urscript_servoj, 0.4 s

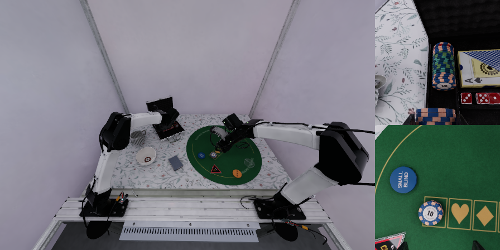R joints 35 89 61 -35 -7 -12, 290 -177 104, 30 34 -89, 75 -66 0, 59. L joints -35 129 105 -47 -46 -53, 479 222 98, 60 47 -65, 51 -85 -14, 38. Camera -162 2 651, 77 2 -64, 1 -100 -1
servoj([0.6051, 1.5473, 1.0562, -0.6161, -0.1222, -0.2132]) # right
rq_move(95) # right
servoj([-0.6036, 2.2525, 1.8322, -0.8121, -0.8104, -0.9288]) # left
rq_move(152) # left

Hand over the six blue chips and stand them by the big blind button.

servoj([0.5604, 1.6253, 1.1644, -0.6852, -0.2641, -0.1962]) # right
rq_move(50) # right
servoj([-0.6566, 2.1172, 1.6121, -0.5769, -0.7922, -0.8168]) # left
rq_move(182) # left
